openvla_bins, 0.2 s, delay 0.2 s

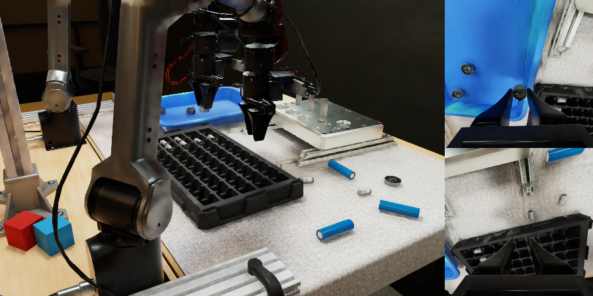R 70 -33 821, 1 92 39, 29 37 -88, 30. L -47 -119 1033, -1 92 40, 59 33 -74, 27. Camera 375, 0 -92 -40

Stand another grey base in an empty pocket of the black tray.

148 147 117 128 139 133 76 128 142 112 129 135 131 52
